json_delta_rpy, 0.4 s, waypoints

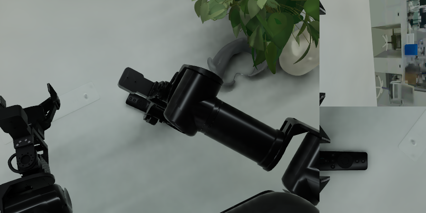R 419 -44 40, 21 19 -96, 66 -76 -1, 53. L 557 225 176, 94 -14 -31, -15 -99 0, 107. Camera 194 37 1089, 20 -9 -97, -40 -91 0

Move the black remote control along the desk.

{"right": {"position": {"x": 3.9, "y": 1.3, "z": -24.7}, "rotation": {"roll": -0.3, "pitch": 0.3, "yaw": -0.1}, "grip": 0.11}}
